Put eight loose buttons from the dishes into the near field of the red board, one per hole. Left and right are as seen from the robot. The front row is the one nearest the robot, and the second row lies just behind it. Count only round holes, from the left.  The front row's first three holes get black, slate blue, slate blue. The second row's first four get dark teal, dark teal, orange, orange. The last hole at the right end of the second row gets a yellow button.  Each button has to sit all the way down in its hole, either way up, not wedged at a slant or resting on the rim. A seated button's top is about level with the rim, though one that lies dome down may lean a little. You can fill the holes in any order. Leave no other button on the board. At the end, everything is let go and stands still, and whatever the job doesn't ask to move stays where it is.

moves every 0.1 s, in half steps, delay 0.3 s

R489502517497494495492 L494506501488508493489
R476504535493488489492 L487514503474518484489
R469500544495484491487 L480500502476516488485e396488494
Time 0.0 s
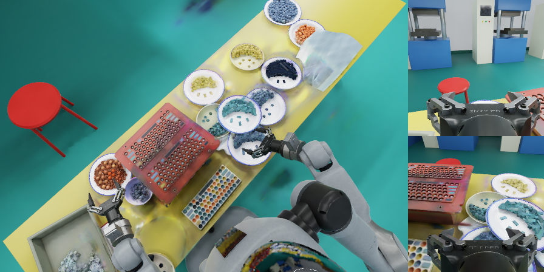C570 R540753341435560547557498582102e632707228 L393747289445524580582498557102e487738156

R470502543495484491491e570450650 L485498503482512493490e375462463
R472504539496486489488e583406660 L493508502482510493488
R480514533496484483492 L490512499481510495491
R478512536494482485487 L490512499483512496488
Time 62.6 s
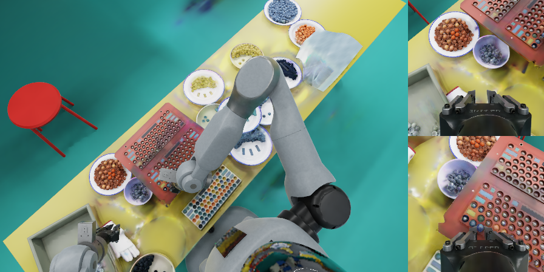C570 R460763295466593517517489598015e534634339 L414745250496594535600502506023e421605165

hold
hold
hold
hold
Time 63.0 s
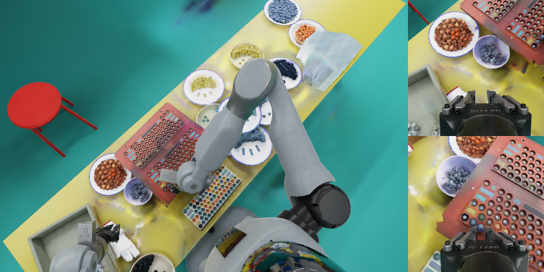C570 R461765295466593516517489598015e534637340 L414745250496594535600502506023e421605165

hold
hold
hold
R500500500500502500514
R500500500500502500506
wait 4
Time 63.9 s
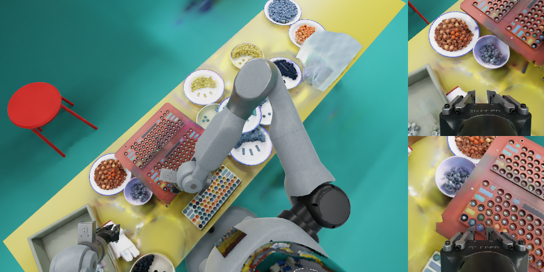C570 R461765295466593517518489598021e534638340 L414745250496594535600502506023e421605165

R499500507
R501500514
R501500514
R501500511
R500498500e508512506
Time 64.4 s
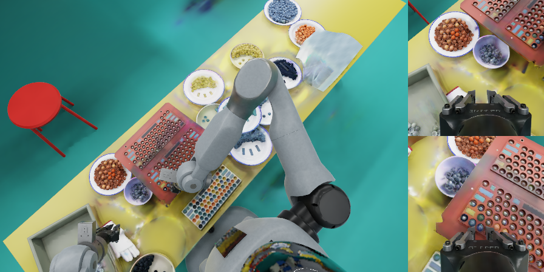C570 R461765296466593516518489598021e535638341 L414745250496594535600502506023e421605165

R498498493e503516505
R499500492
R504500495
R505498504
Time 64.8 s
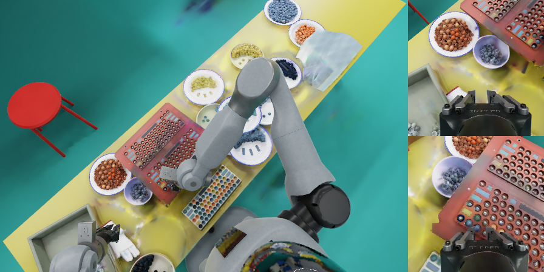C570 R461765297467593517518489598021e536638341 L414745250496594535600502506023e421605165

R505498512
R504500511
R503504505
R502506501e506514505
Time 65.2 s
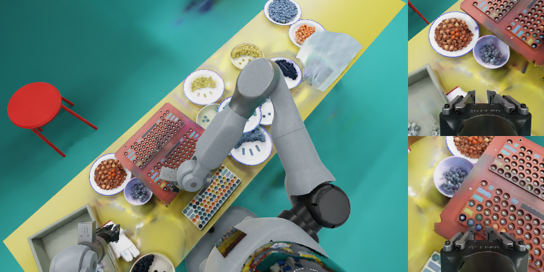C570 R461765297466593517518489598021e537639342 L414745250496594535600502506023e421605165

R500508500e506516505
R500504500
hold
hold
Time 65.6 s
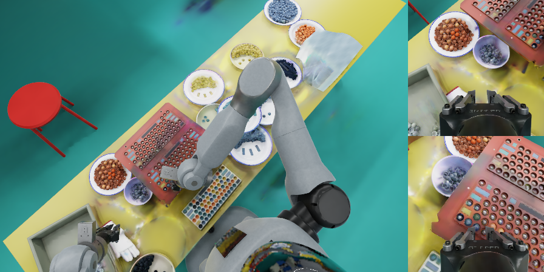C570 R461765297466593517518489598020e538640342 L414745250496594535600502506023e421605165

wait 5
R507480511500504500500
R513456519500506500500
R535458558500514503500
R555476590499520504500
R573494613500524503500
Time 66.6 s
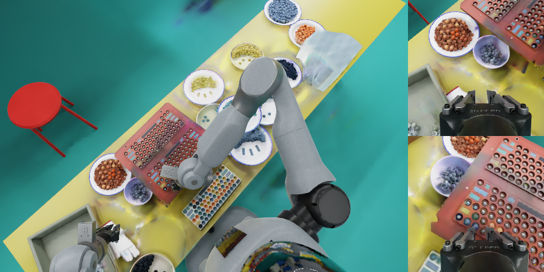C570 R462763299467593517520489597020e541640343 L414745250496594535600502506023e421605165

R576498615500524503500
R577500616499524502500
R577500616500526503500
R575500620500526503500e624514489
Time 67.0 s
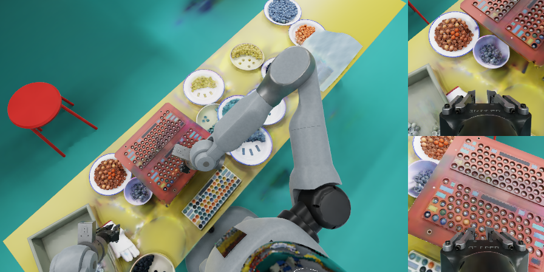C570 R473759317467592522534490594020e561636346 L414745250496594535600502506023e421605165

R576500618500526503500e618516481
R575498622502526504500
R576500621500524503500
R576500621500526503500
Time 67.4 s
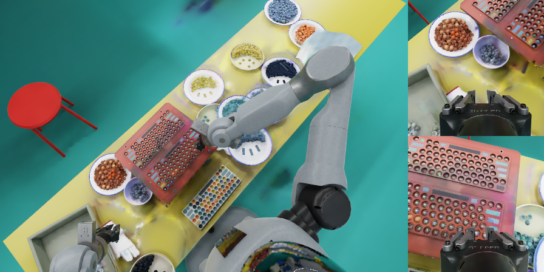C570 R488759341470591527549491587020e586638345 L414745250496594535600502506023e421605165

R575498622502528504500
R575500622502526504500
R577500624500526503500e542502478
R578498625502526501500e530496483
